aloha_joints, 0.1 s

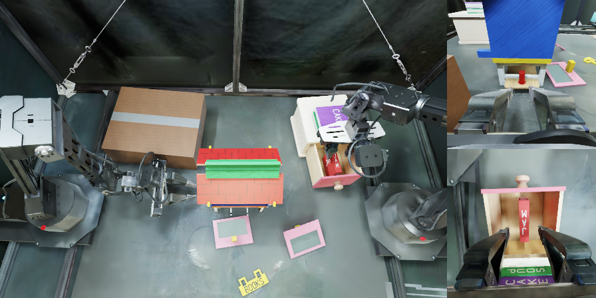R joints -48 -9 37 9 72 -147, 155 -284 105, -23 -3 -97, -13 99 0, 42. L joints 19 22 71 16 -76 0, 58 115 44, 3 -96 -29, -100 -4 2, 21. Camera -154 8 792, 42 3 -91, 3 -100 -1
[0.330, 0.388, 1.231, 0.287, -1.322, 0.008, 0.36, -0.834, -0.165, 0.652, 0.150, 1.259, -2.572, 0.71]

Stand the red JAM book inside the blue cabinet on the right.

[0.330, 0.388, 1.231, 0.287, -1.322, 0.008, 0.38, -0.828, -0.151, 0.674, 0.154, 1.228, -2.573, 0.69]
